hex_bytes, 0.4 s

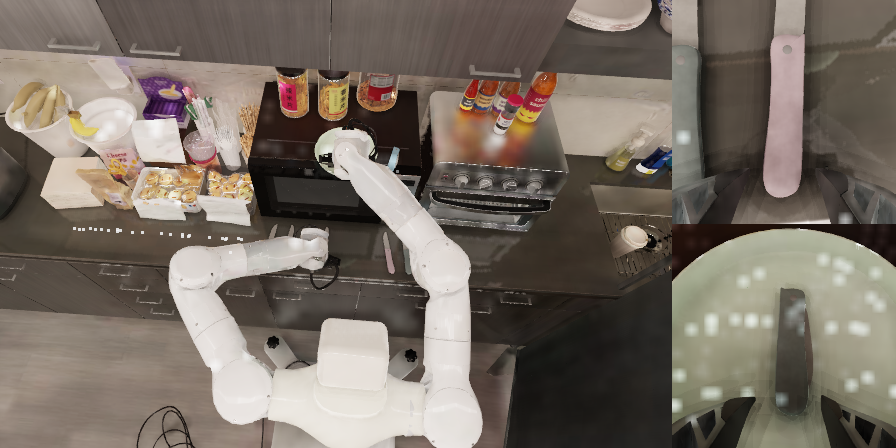R 50 889 713, 0 82 57, 100 1 -1, 37. L -28 1204 535, 4 96 27, 99 0 -16, 38. Camera 1216, 2 87 50, 100 -2 0

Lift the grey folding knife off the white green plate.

80081F8578188097F17E680080080080080080080B
